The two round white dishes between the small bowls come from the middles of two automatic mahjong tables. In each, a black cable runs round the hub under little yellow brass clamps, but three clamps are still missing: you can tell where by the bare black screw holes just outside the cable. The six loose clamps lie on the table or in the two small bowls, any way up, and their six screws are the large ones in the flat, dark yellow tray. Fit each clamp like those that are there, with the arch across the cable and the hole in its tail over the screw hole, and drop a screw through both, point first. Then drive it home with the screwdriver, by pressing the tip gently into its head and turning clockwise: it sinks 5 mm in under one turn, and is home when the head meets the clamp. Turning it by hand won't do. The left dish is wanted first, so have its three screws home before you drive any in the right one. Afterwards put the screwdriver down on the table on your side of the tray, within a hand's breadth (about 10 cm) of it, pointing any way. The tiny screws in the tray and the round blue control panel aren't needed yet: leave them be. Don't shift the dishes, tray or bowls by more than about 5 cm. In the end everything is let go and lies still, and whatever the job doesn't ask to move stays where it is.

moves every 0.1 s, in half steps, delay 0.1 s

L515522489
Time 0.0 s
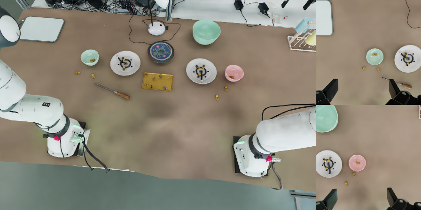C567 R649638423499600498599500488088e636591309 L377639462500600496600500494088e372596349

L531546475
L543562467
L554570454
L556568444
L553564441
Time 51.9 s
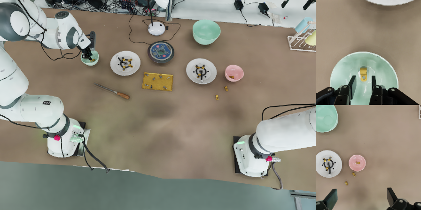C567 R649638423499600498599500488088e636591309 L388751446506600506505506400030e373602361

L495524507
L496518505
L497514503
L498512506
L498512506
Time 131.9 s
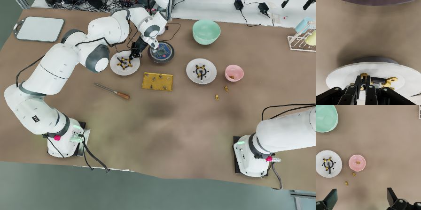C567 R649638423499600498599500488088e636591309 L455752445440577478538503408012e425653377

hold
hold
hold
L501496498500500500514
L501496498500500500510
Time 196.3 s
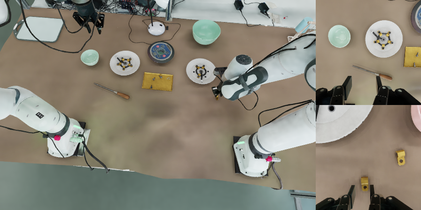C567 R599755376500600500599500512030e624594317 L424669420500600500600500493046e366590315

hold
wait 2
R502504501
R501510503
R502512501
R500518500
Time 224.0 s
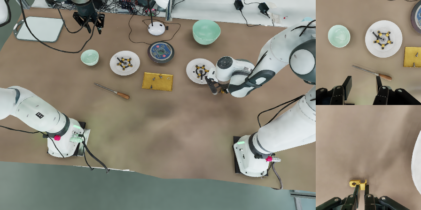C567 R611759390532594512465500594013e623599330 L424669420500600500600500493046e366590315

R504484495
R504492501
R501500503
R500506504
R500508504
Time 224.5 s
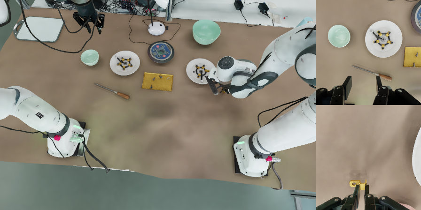C567 R612756388533594513466499594013e623597326 L424669420500600500600500493046e366590315

R500508504
R500508504
R500508504
R499508504
R497508503
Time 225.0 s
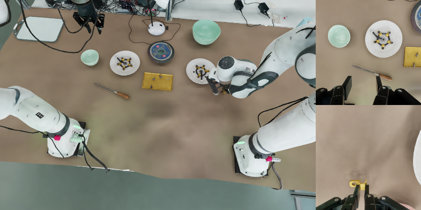C567 R612756388533594512465500594013e624597326 L424669420500600500600500493046e366590315

R496508505
R496508505
R496510505
R495512507
R495514507
R495514507
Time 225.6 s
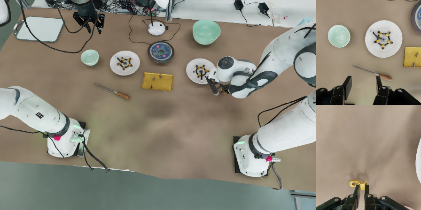C567 R612757388533594511465501594013e623598327 L424669420500600500600500493046e366590315

R495516507
R495516507
R497512507
R497508507
R496504509
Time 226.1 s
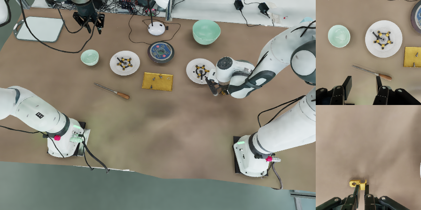C567 R612760388533594510465503594013e623599330 L424669420500600500600500493046e366590315

R498500510
R498500510506500502490
R499500508
R500500506
hold
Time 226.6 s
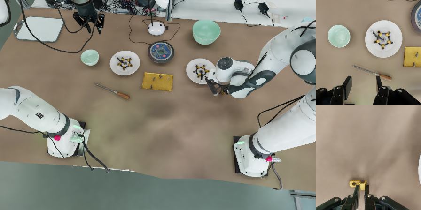C567 R612760389532594511465501593013e623599330 L424669420500600500600500493046e366590315

hold
hold
hold
R498500499500500500514
R498500499500500500513
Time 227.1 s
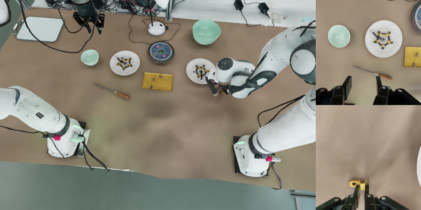C567 R612760389532594512465500594013e623599330 L424669420500600500600500493046e366590315

R498500499500500500513
R498498499500500500506
R500492500
R500484500
R500466500
R501448498
R499448497503514503500
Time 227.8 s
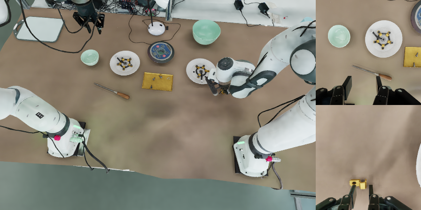C567 R612760389532594512465500594026e623599330 L424669420500600500600500493046e366590315

R502454494506528507500
R507464488507538509500
R510474480508544512500
R511480476508548514500
R509482476509550516500
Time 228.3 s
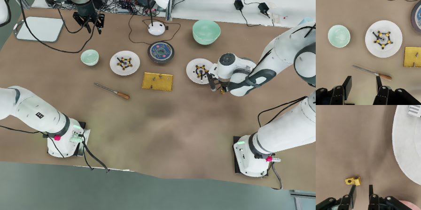C567 R610756391529595511483494598026e624598327 L424669420500600500600500493046e366590315

R509482478508552518500
R508480479508552518500
R508480479507552515500
R508480479507552515500
R506480479507552515500
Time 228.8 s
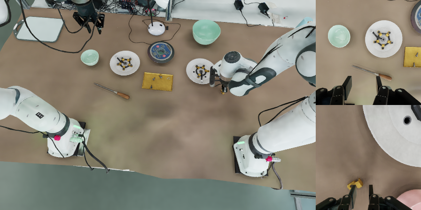C567 R610756390522597508515489598026e625597327 L424669420500600500600500493046e366590315

R506480479507550515500
R508480479505552515500
R508480479505552515500
R507480481505552515500
R505480481505552515500
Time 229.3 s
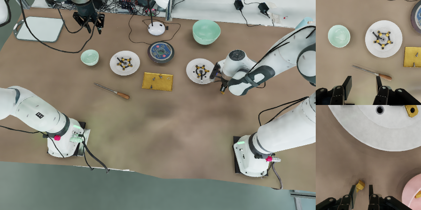C567 R610757389516599505546488588026e626597326 L424669420500600500600500493046e366590315

R506480479503552514500
R506480479503552514500
R506480479501552513500
R505480481501552513500
R503482480501552513500
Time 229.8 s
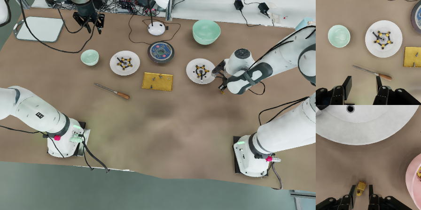C567 R610757389509600502573492568026e626597326 L424669420500600500600500493046e366590315

R501482481501552513500
R502482479499552513500
R502480479499552513500
R503480482498536510500
R503480482500522506500
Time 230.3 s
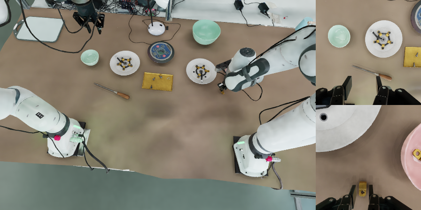C567 R610757388502600500591498542026e627597326 L424669420500600500600500493046e366590315

R503480482500512504500
R501480481501506503500
R500480483
R500480483
R501480485
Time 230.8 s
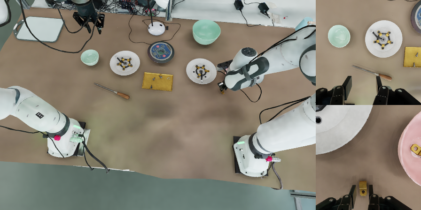C567 R610757388501600499593500536026e627596325 L424669420500600500600500493046e366590315

R504484489
R505490493
R503496497
hold
R499504504
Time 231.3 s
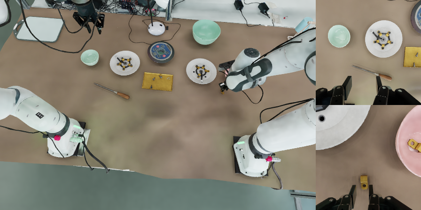C567 R610754386500600501594500534026e627595321 L424669420500600500600500493046e366590315

R499506504
R499506504
R499506504
R499506504
R499506504
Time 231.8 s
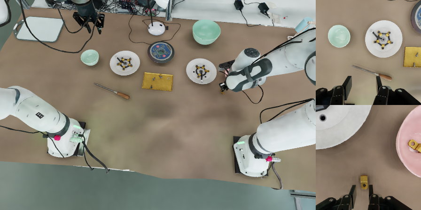C567 R610754386500600500593500535026e628595321 L424669420500600500600500493046e366590315

R499504504
R498504506
R498504506
R498504506
R499506504
R499504502
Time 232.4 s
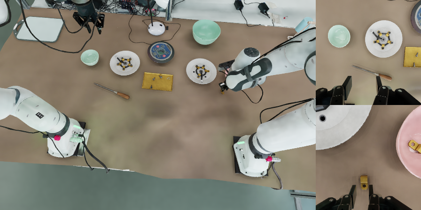C567 R610754386500600500593500536026e627595321 L424669420500600500600500493046e366590315

hold
hold
hold
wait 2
R502504501500502500507
R502510501500502500507
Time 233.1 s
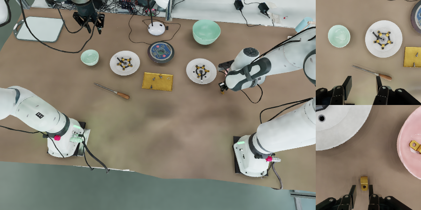C567 R610755386500600500593500535026e627595322 L424669420500600500600500493046e366590315

R502512501500502500507
R501518503
R502520507
R501518509
R501514509
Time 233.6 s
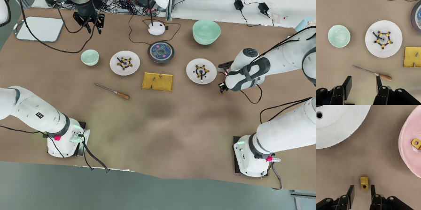C567 R610756386500600498594501535033e627596324 L424669420500600500600500493046e366590315

R499510508
R500506506
R500504506
R500502506
R500504504
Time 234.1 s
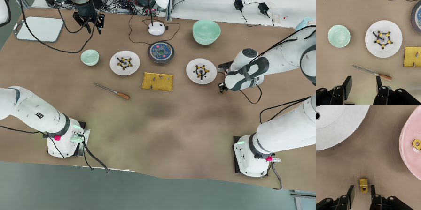C567 R610757386500600498594501535033e627596325 L424669420500600500600500493046e366590315

hold
hold
hold
hold
hold
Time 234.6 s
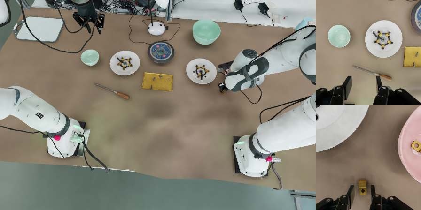C567 R610758387500600499594500535033e627597326 L424669420500600500600500493046e366590315

hold
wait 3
R501500498
R501504498
R501508498
R501512498
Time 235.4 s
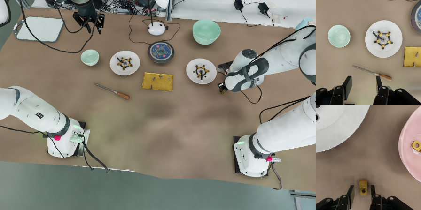C567 R610758387500600500594500535033e627597326 L424669420500600500600500493046e366590315

R501514496
R500516496
R499514497
R499510497
R498506499
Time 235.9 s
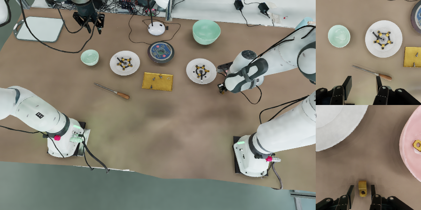C567 R610760387500600500594500535033e627598328 L424669420500600500600500493046e366590315

hold
hold
R500502500500500500467
R500502500500500500467
R500502500500500500467
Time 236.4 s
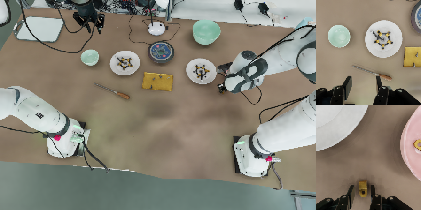C567 R610760387500600500594500535025e627598328 L424669420500600500600500493046e366590315

R500502500500500500483
R500502500500500500486
R500502500500500500486
R500502500500500500486
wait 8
R500488500
R500474500
R488438510500498500490
R477404521500494500490
R455378540500490500490
R439364554500486500490
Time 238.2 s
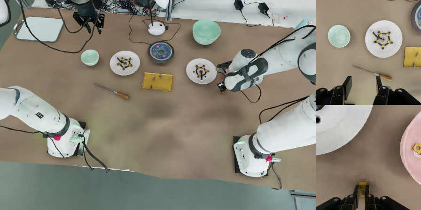C567 R609757389501600500593499536014e627597326 L424669420500600500600500493046e366590315

R428382558499484502490
R425406557497484503490
R429434550497484503490
R429460550495484502490
R429478552494484504490
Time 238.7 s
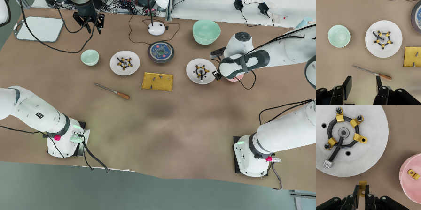C567 R597741400502600503591497542014e625594319 L424669420500600500600500493046e366590315

R431492553492484503490
R448498542493486502490
R459508536493486502490
R468512528494486500490
R472512523494486500490
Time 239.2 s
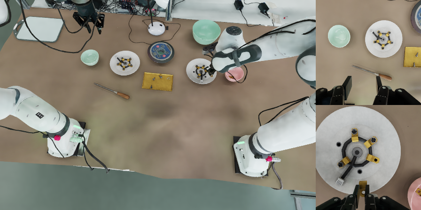C567 R587742408500600502588499547014e623597326 L424669420500600500600500493046e366590315

R475508520496488500490
R478502519496488500490
R480498518497490501490
R480496518498490499490
R480496518498490499490
